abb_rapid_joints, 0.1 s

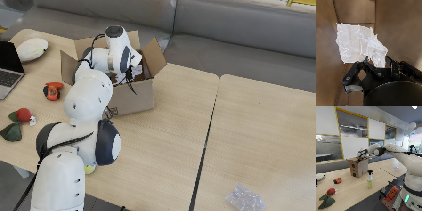R joints 1 61 -2 -52 1 130 72, 866 -6 187, 29 0 -96, 91 31 27, 69. Camera 96 -232 1028, 56 5 -83, 10 -100 0
MoveAbsJ [0.6,61.0,-1.8,-51.7,0.9,129.6,71.5], vmax, fine, tool0;
g_MoveTo 69.4;

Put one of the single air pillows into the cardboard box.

MoveAbsJ [0.6,60.4,-1.5,-52.5,0.9,129.5,71.3], vmax, fine, tool0;
g_MoveTo 68.8;
